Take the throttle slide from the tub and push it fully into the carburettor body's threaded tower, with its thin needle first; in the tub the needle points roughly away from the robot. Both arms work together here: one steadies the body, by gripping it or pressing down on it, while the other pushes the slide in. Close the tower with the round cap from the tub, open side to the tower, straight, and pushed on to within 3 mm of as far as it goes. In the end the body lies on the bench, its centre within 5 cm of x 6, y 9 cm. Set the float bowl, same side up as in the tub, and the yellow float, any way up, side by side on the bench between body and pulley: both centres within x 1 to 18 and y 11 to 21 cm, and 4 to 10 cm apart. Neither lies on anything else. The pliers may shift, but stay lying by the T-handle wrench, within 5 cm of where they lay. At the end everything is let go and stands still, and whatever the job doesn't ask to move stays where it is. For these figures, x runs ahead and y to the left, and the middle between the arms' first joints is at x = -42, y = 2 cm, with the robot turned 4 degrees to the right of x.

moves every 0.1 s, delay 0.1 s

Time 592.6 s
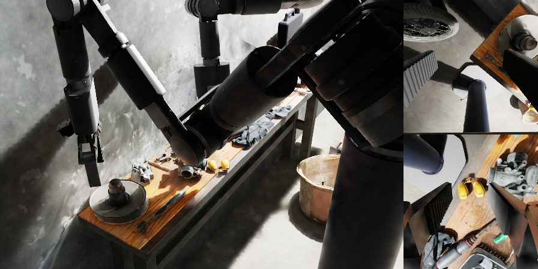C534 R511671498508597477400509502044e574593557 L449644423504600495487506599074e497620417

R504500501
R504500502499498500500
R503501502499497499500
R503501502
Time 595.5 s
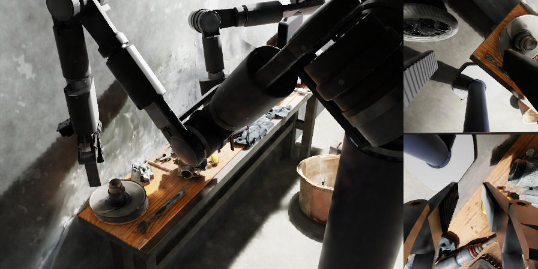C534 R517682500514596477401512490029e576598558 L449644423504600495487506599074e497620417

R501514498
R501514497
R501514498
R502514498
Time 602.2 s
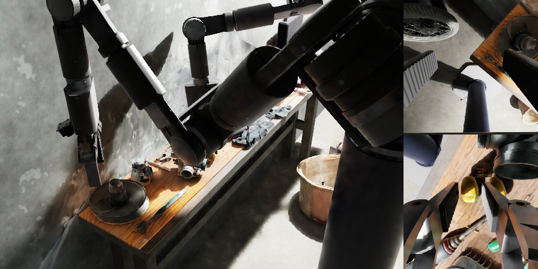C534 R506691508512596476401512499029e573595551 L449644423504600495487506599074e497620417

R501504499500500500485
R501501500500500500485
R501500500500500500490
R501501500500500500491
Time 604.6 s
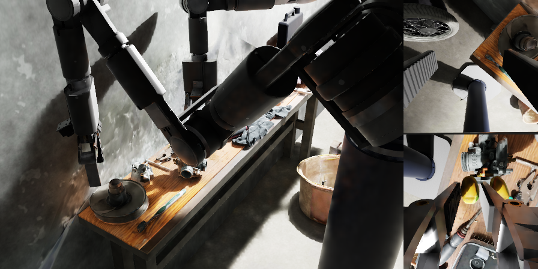C534 R500672503503597477403509525024e572589556 L449644423504600495487506599074e497620417

R483502479499518503490e498503491
R482500477499519503490e498503491
R482499476498519503490e498502490
R483498474496519503490e499503492
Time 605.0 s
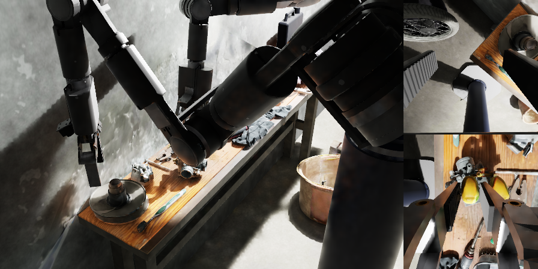C534 R493673495491597477415505552024e571590552 L449644423504600495487506599074e497620417

R484497474496519503490e499503492
R485496474496518503490e499503492
R486495475495516503490e499503493
R487495476494515503490e500503494
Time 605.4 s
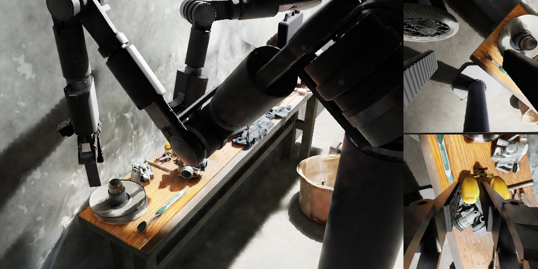C534 R485671484480595475434506575024e571591549 L449644423504600495487506599074e497620417

R489495478494513502490e500502494
R491495481495511502490e499501495
R493496485496509502490e500501496
R496497489497506501490e500501497
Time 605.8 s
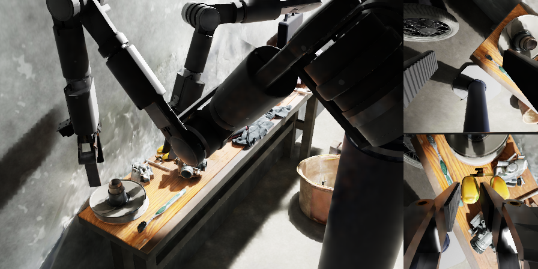C534 R481669476471592472450511586024e570592546 L449644423504600495487506599074e497620417

R498498493498503500490e500501497
R499499497e500500498
hold
hold
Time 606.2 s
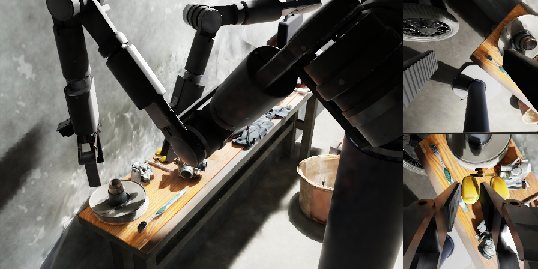C534 R480669473470591471453512588023e570593545 L449644423504600495487506599074e497620417

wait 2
R500506499
R499512498
R500514498
R500514498
R500514498
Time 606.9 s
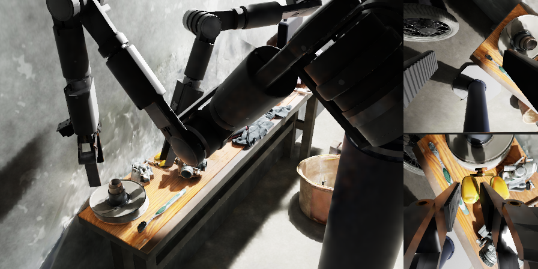C534 R479673472469590471453512588023e571594544 L449644423504600495487506599074e497620417

R501514498
R501515498
R500513498
R500513499
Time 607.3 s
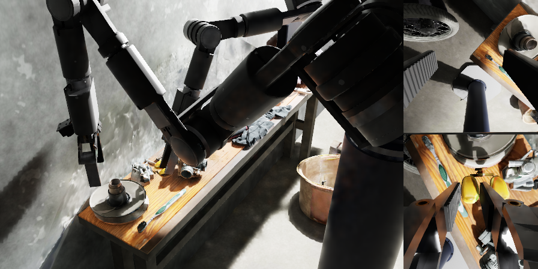C534 R479678471469591471453512588023e571597542 L449644423504600495487506599074e497620417

R501514499
R501515499
R501515499
R501514499
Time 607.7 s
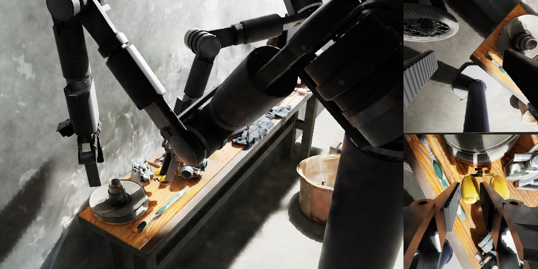C534 R479684471469590471453512588023e572599540 L449644423504600495487506599074e497620417

R501514499
R501515499
R501511499
R501507499
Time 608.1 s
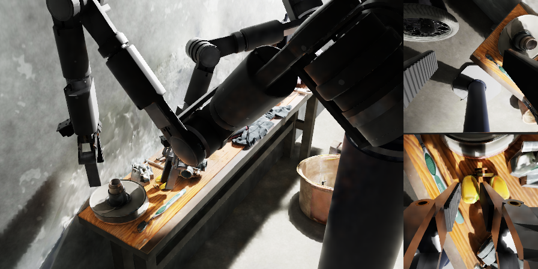C534 R479690471469591471453512588023e573601538 L449644423504600495487506599074e497620417

R500506500
R500504500500500500514e503506497
R501501499500500500511e503506498
R501500498499500500508
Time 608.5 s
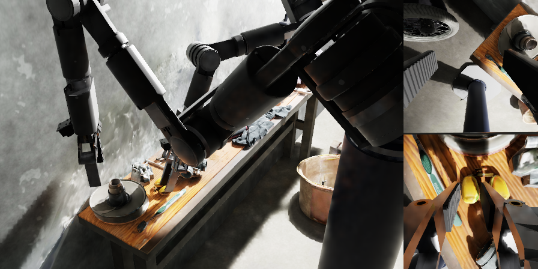C534 R479692471469591471453512588028e573602537 L449644423504600495487506599074e497620417

hold
hold
hold
R503482501
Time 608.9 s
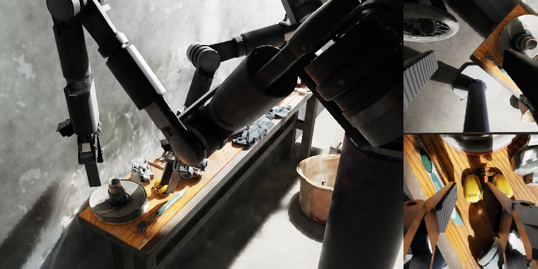C534 R479692471469591471453512588032e574603537 L449644423504600495487506599074e497620417

R505464503
R505459507
R507458510
R508459510
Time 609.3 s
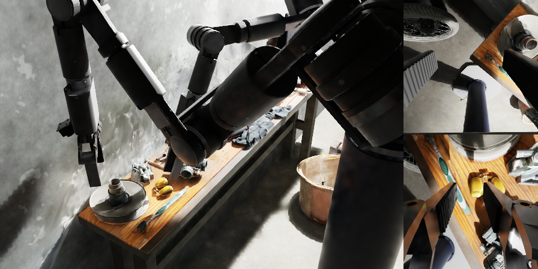C534 R482679471470590470453513587032e573600544 L449644423504600495487506599074e497620417

R508459510
R503476507
R499493503
hold
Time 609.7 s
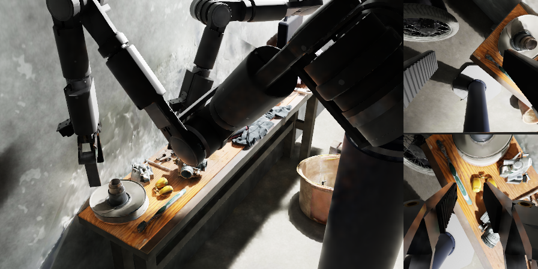C534 R485666474469590470453512587032e573595551 L449644423504600495487506599074e497620417

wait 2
R500501504501501500500e500500501
R499504514502504501500e502501507
R498509528504507502500e506502515
R499514542506510503500e510504522
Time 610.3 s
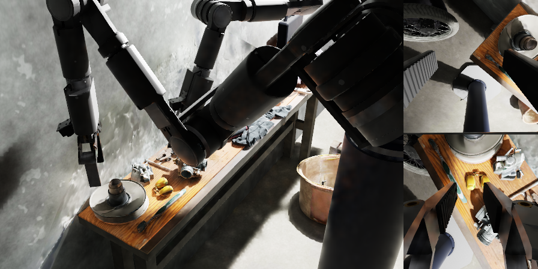C534 R484667479467591474457510590032e574596553 L449644423504600495487506599074e497620417

R500516553506513504500e514505528
R502517561507514505500e517505534
R506517567507515506500e521505537
R511516569506515508500e525504540
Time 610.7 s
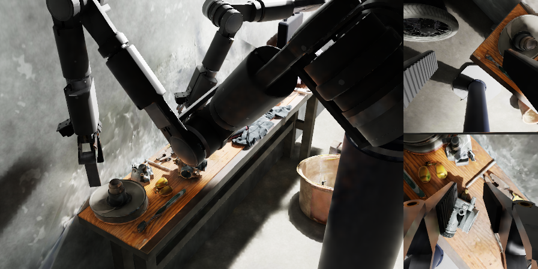C534 R484673501457590490476499597032e580597565 L449644423504600495487506599074e497620417

R516515569506515509500e529503542
R520512565505515509500e530502539
R524509560503514509500e533500539
R527506554501512509500e534498537
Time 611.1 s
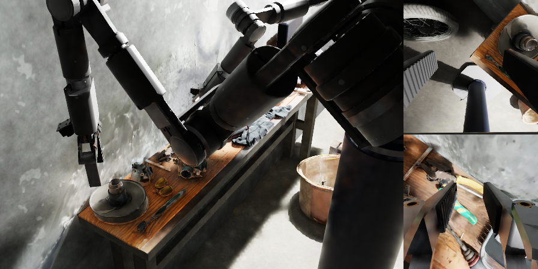C534 R490678528444583508501491600032e591598581 L449644423504600495487506599074e497620417

R529505548500510509500e535497535
R530504540499509508500e534496530
R530502532498508507500e531496526
R528501524497506506500e528496522
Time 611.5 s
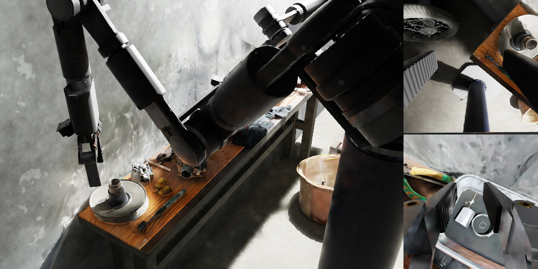C534 R501679546435575516518494598032e604597594 L449644423504600495487506599074e497620417

R523500518497505505500e524496517
R518500513498504503500e517497512
R511500508e511497507
R505501503e505498503
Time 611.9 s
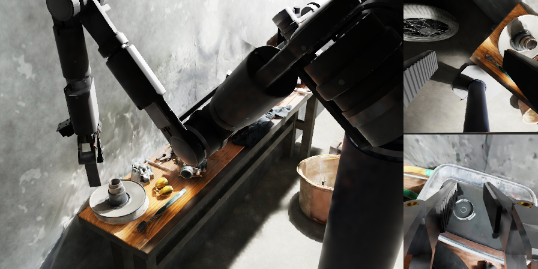C534 R509679553432571518524499597032e613596601 L449644423504600495487506599074e497620417

hold
hold
hold
hold
R500506499499500500483
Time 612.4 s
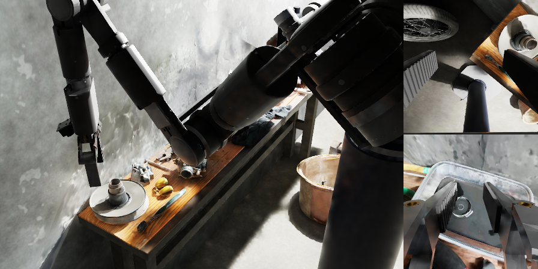C534 R510679553432571518524499597032e614596601 L449644423504600495487506599074e497620417

R500512499499500501483
R501515500500500500490
R502516500
R501515499
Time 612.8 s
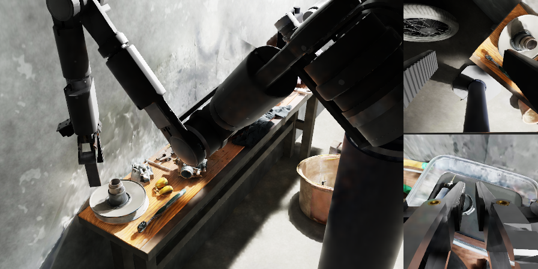C534 R510683553431570517524500597013e614598600 L449644423504600495487506599074e497620417

R502515499e496501497
R501515499e495500498
R501510499
R500506499
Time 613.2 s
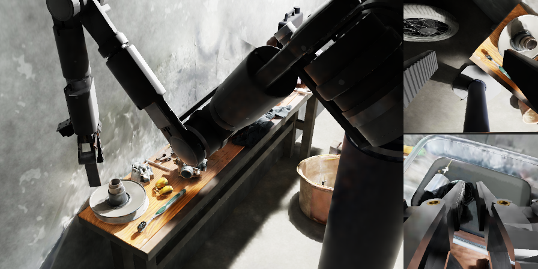C534 R511690553432571517524500597014e614599599 L449644423504600495487506599074e497620417

R500506500
R501504500500500500486
R500501500500500500486
R500501500500500500495
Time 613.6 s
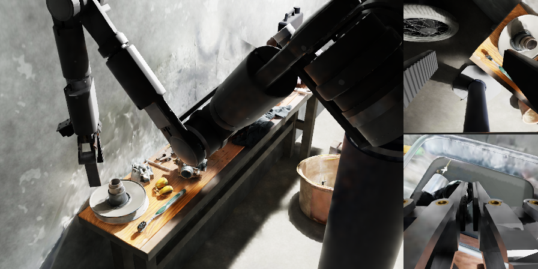C534 R511691553431571517524500597005e614600599 L449644423504600495487506599074e497620417

hold
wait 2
R501483500
R502465499
R503458496e492471511
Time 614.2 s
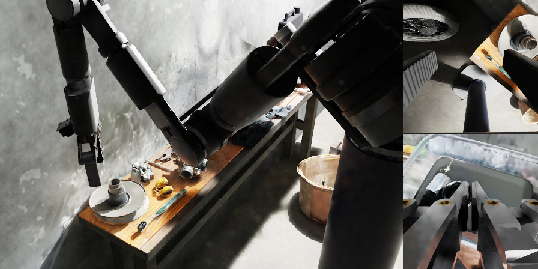C534 R512688552432571517524500597003e613598600 L449644423504600495487506599074e497620417

R506458496e492469510
R502474498
R499491500
hold
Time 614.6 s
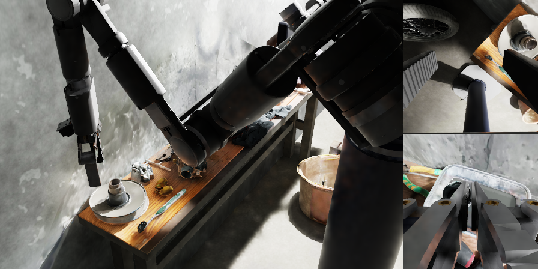C534 R513674550431570516523500597003e611589603 L449644423504600495487506599074e497620417

hold
hold
R501501496492503500497 L501502504501502500500
R502502491485506500497 L503504508501503500500
R502502492484507499497 L503504509501504500500
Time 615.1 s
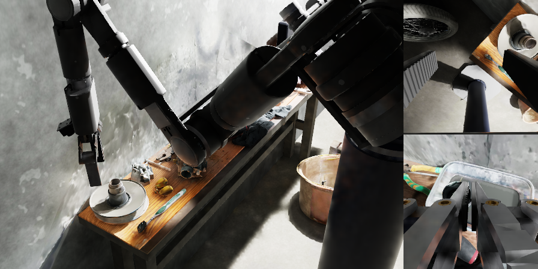C534 R514675549432572513526508596003e613589604 L449645424504600496488505599074e498620418

R502502492484507498497e507495506 L504504510501504500500
R502502493484508498498e505493505 L504504510501504500500
R501501493485508498498 L504505510501504499500
R502502493485507497498 L503505509501504499500e500504495
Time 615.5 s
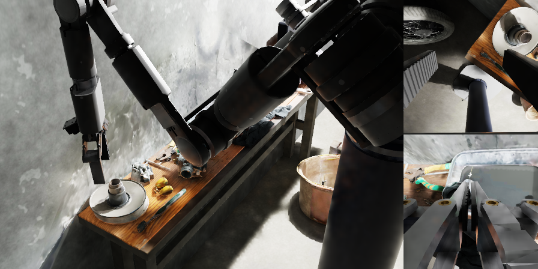C534 R515676544435576502537530588003e616589606 L450646428504600497494503600074e500621418

R501502492485507497498 L503505509501504500500e499505493
R502503493485508496498 L503505507501504501500
R502503492485508496498 L503504509501504500500
R502502492485509495498e503495503 L503504510501504500500
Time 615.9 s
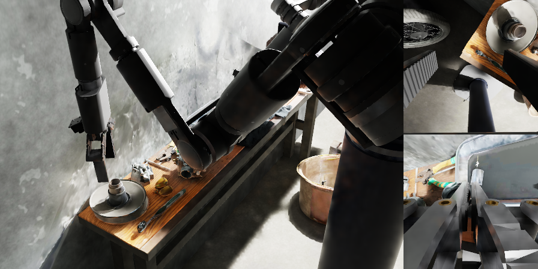C534 R516676540439578490548547574003e620589607 L452648432504600499500501600074e500623417

R502502492485508495498e502494503 L504505510501504500500
R500501492485508495498 L504505509501504500500e499505494
R501503493485509494498 L504504509502504500500e497505492
R502503492486508494498 L502505507501504500500
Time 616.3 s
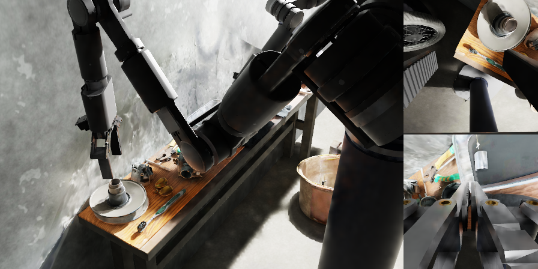C534 R517677535443580479561558554003e621588608 L454650437504600501507499600074e502624417

R502503492486508493498 L503505509501504500500
R502502491486508493498 L504505509501504500500
R502502491487508493498 L503504509501504500500e498504494
R502503492487508492498e498502498 L503504509501504500500e496504492
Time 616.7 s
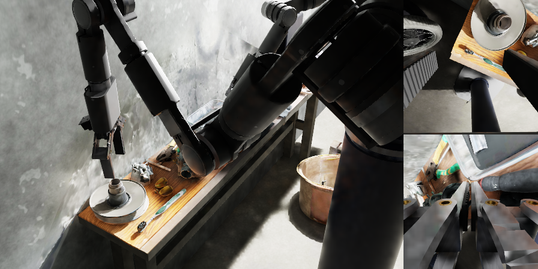C534 R517678531449580468573560533003e622590608 L455652441504600502512497599074e502625416

R501503491487508491498e498503498 L502505507501504500500
R501502491487508491498 L503505508501504500500
R501502490487508491498 L504504509501503500500
R502503490487508490498 L504504509501504500500e496503492
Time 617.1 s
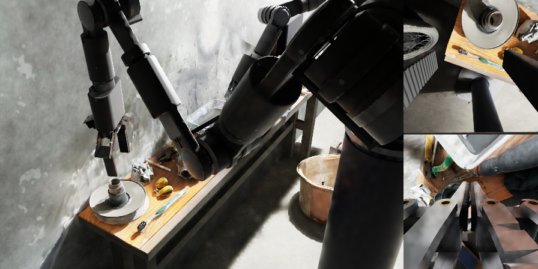C534 R518678528455579458584554511002e622592607 L456654444504600504518496598074e502626414

R502503490488508490498 L504505510501504500500e494504489
R501502490488508490498 L501505507500504501500
R501502490488507489498 L503505508501504501500
R501503490489507489498 L504505508501504500500
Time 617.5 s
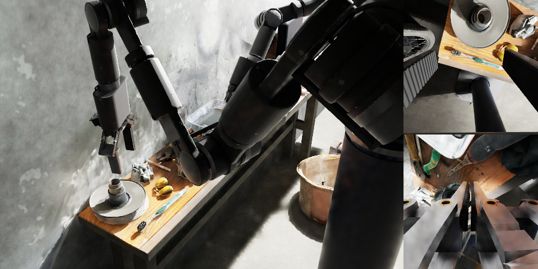C534 R519679524461577449591540492002e622596605 L457656449504600505524494597074e501627412

R501503490489508489498 L504504509501504500500e495502492
R502503490489507488498 L504504509501504500500e493502490
R501504491489507487498 L502505506501504500500
R500504492490507487498 L503505508501503500500
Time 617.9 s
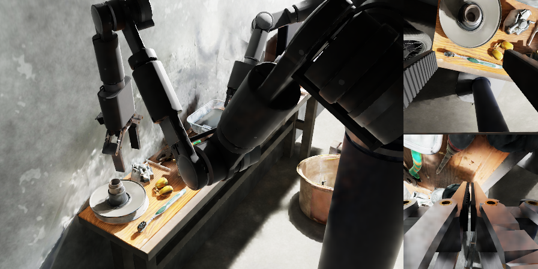C534 R520680520469574440595520476002e619600601 L459658453505600507530492595074e500628410

R501504492490507487498 L504504508501503501500
R500508492494504493499 L503503506501503501500e494501492
R500512493 L502502503e491500490
R501513493 L499502500499502500500
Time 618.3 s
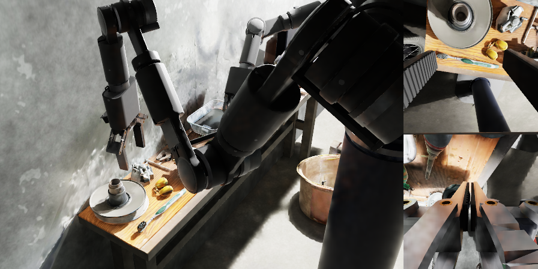C534 R520683517475571434594503467002e616604598 L461659457504600509534490594074e500629408

R501513493 L500501502
R502513492499500499499 L501501502
R502513493 L501501503501501500500e494501492
R501511493 L501501503e492500490
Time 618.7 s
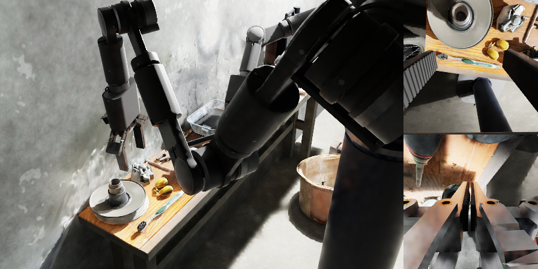C534 R520688514475570433594502467002e616607595 L461660457505600509535490593074e498629407

R501509496 L500502503500502501500
R501508498 L503504507501504501500
R500504499500500499514 L505505508501504501500
R500501500500500499513 L505505509
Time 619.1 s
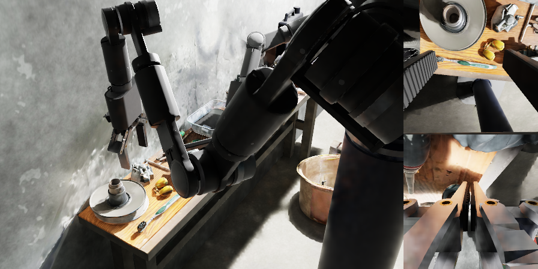C534 R521691513475570433594501467003e615609594 L462661460504599510539489591074e497629405

R500500500500500500510 L505504510e497500497
L506504510501499500500e496500496
R501495503 L502503506
R502490507 L502502503
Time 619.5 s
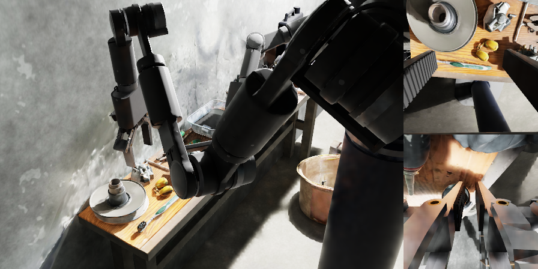C534 R521692513476570433594501467013e615609594 L464662464504599511540488591074e497629405

R503489509 L502502503
R502489509 L502502503500499500500
R502489509 L502501503e494499494
R502488509 L502501503e492498493
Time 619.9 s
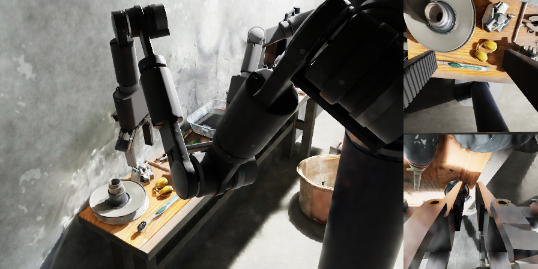C534 R522688516476570433594501467013e617607596 L465663465504599511539488591074e497629404

R502488509 L499502500
R502492507 L500501502500499500500
R498493507 L501501502
R495492508 L502501503
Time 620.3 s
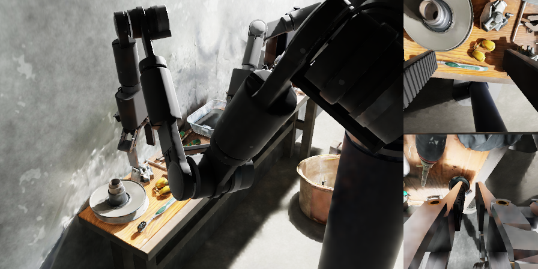C534 R523684519476570433594501467013e618604599 L465664466504599511538488592074e495629403

R493491510 L501501503e494499495
R493490510 L501501503500499500500e493498494
R493490510 L500501501
R493491509 L501501502
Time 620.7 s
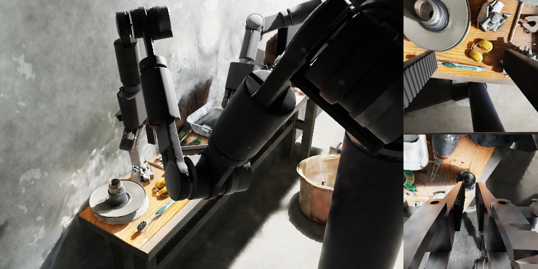C534 R521679522476570433594501467013e617602599 L466664468504599511537488592074e494629402

R493491509 L501501503
R494492507 L501501502500499500500
R493495508502499502500 L502502504
R492497510504498503500 L504502506501499500500e496499496
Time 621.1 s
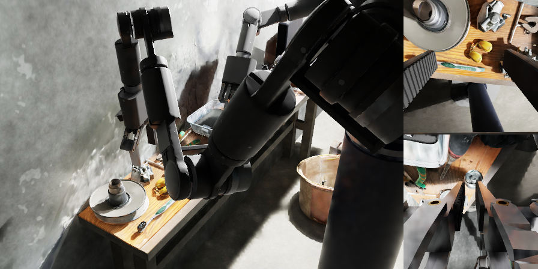C534 R518676526476571433594501467013e616600600 L466665468504599511537488592074e494629402

R491496511505497503500 L504503506e496499496
R493496508504497502500 L501502503500499501500
R494498505507495504500 L503503506500498501495
R496500504512492506500 L506504509500498500495
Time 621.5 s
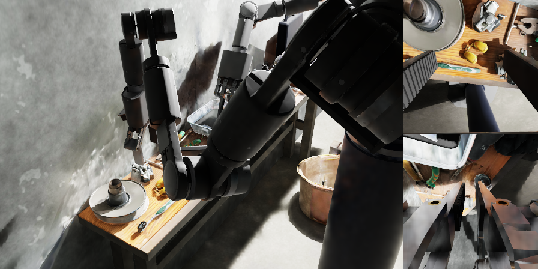C534 R515675530476574438596507471013e613597600 L467666471503599512535488593074e494628402

R497500504513491507506 L507504510500498500495
R496498503512490507506e492491500 L507504511501498500500e498499500
R497500503513490506506 L507505511e496499498
R496499502513490505500 L505505509500499500500
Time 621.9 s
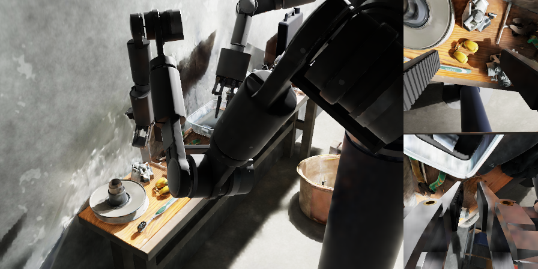C534 R514676532476583449597521487017e610592601 L470667476503599513532486594069e495629404

R496499503513489504500 L506504510500498500500
R495500503513489505500 L507504510501498500500
R496500502512489504505 L507504510501498500495
R497500502512489503505 L507505510500498500495e496498500
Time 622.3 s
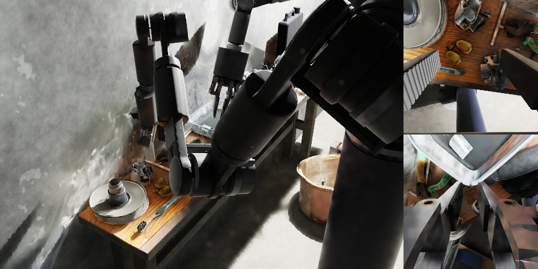C534 R512677534477590463596528507019e604587599 L472669480502599514529486595068e496629405

R496500502513488503506 L508504511500498500500e494496499
R496501503513488503500 L505504509500498501500
R495501502512488502500 L506504510
R496501502511488501500 L506505509500498500500
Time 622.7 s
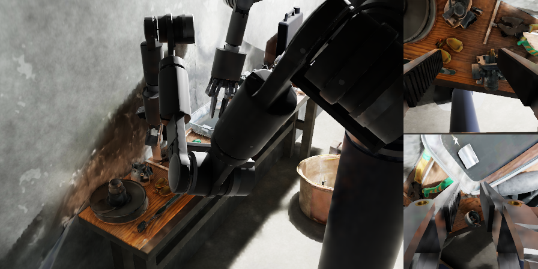C534 R511678536478595477591528529024e598582596 L475671484501599514526486595064e495628406

R497499500507493501500 L504502506
R498500501506494501505 L505502505e492496497
R498501503508492500505 L505503507501499500500e491496496
R498501501508493500500 L501503505
